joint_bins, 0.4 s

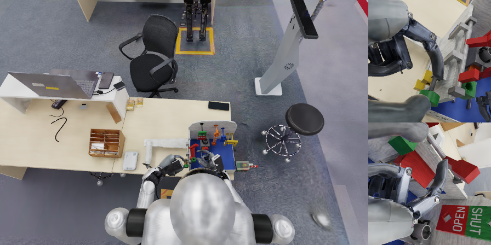R joints -2 0 35 -94 -5 -6 -6, 347 -9 258, 5 99 10, 100 -5 -2, 32, tips 46 122 106, 42 162 117, 15 109 55, -1 115 59, -24 114 57. L joints 9 -3 -13 -123 -25 -37 20, 300 73 246, -1 -83 -56, -100 3 -3, 26, tips 41 -121 90, 44 -144 128, 17 -105 64, 1 -110 63, -23 -110 63. Camera -19 39 1316, 47 3 -88, 4 -100 -1

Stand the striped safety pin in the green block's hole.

127 123 127 129 129 128 127 78 128 128 128 128 128 128 128 128 128 128 128 128 128 128 128 128 128 128 128 128 128 128 84 128 128 128 128 128 128 128 128 128 128 128 128 128 128 128
